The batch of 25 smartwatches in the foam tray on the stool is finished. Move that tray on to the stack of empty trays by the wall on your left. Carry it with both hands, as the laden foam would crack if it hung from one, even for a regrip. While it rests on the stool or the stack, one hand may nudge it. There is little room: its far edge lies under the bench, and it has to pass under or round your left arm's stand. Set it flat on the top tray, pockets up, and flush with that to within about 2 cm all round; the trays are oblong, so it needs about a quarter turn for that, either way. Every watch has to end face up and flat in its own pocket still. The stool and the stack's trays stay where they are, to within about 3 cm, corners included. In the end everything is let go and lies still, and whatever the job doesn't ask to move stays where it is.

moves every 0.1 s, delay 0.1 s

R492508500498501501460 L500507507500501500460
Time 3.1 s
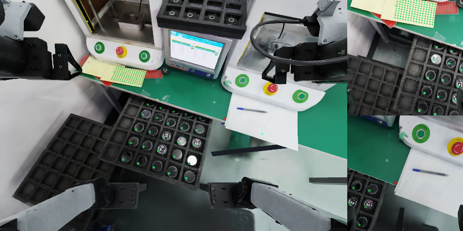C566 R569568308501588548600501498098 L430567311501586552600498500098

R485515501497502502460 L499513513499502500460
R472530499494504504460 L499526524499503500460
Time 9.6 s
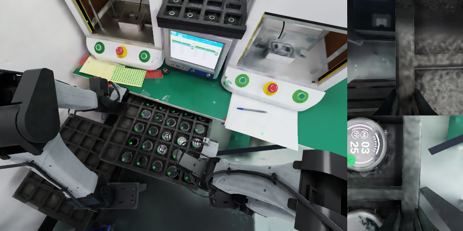C566 R533659271515591538595498468015 L438660335518590539596494471015

R501496499 L499496500
R501491499 L499491500
R501487498 L499487500
R500484499 L499482502
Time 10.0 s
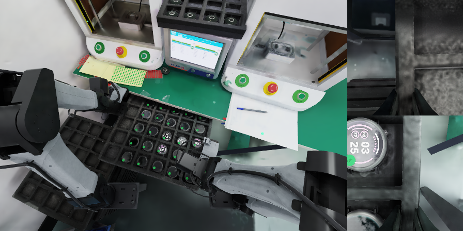C566 R533658271515592536595497468015 L438660334519591538595493471015

R498487500 L498481504
R497490502 L497481507503499502490
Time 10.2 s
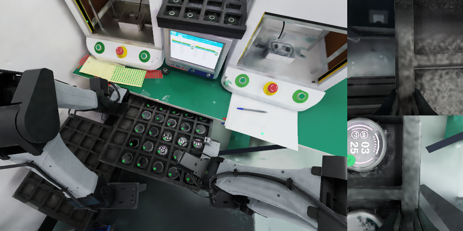C566 R534657270515592535595496469015 L439660333519591536595492471015

R496493504503501501490 L496481509504499502490
R497493505503501501490 L496481510504499502490
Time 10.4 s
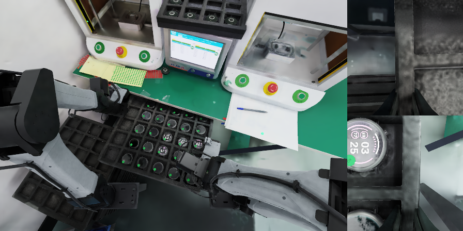C566 R534657270515593534595496469015 L439660333519591536595491472015

R497493505503501501490 L496481510505499502490
R497493505503501501490 L497481510505499502490
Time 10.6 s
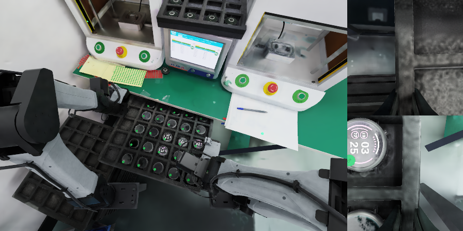C566 R534656269515593534595496468015 L439660332519592535596491472015

R497494506504501500490 L497482511505499501490
R497495507504501500490 L498485512505499501490
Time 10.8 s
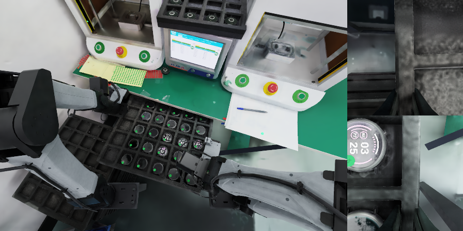C566 R534656269515593533595496468015 L438659331517592534596493472015

R497496507504501500490 L499488512505500500490
R498497506504501500490 L500491512505500499490
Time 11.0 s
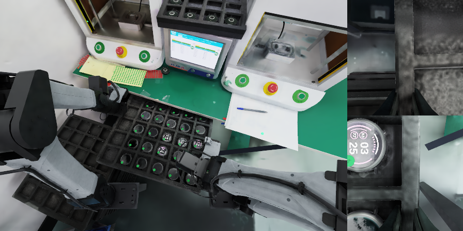C566 R533656269515593534595496468015 L438658332517592535596493472015

R499498505504500500490 L500493510505500499490
R499498504503500500490 L500495509504500499490
